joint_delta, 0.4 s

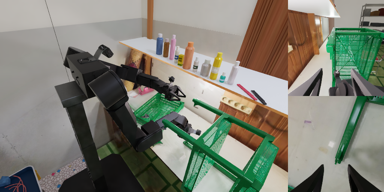R joints -19 5 -1 -77 -29 -62 53, 464 -313 93, 37 -16 -91, -87 -40 -28, 42. L joints 59 -6 -79 71 57 -21 4, 449 -222 376, 9 -100 0, -100 -9 0, 51. Camera -181 -690 900, 49 66 -56, 80 -59 0

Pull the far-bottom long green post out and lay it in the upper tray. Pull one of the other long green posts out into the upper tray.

R412475435656516418392501 L523578500392501476518501
